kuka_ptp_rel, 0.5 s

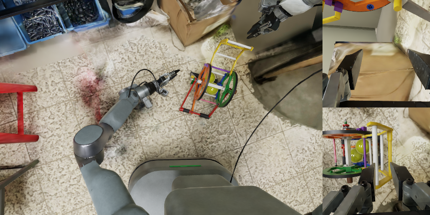R joints 48 73 -126 44 80 -14 -78, 610 -211 444, -14 28 -95, 95 -24 -21, 21. L joints 26 -59 62 -47 43 -23 -48, 521 31 166, 51 -86 -11, -14 5 -99, 60. Camera 293 200 1105, 5 -9 -100, -1 -100 9

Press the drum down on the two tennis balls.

R: PTP_REL {A1 1.13, A2 0.00, A3 -0.30, A4 -2.18, A5 -0.44, A6 0.12, A7 -3.22}
R: GRIP(60.1)
L: PTP_REL {A1 -0.56, A2 1.51, A3 -0.09, A4 -1.04, A5 -0.11, A6 -0.71, A7 0.14}
L: GRIP(60.4)
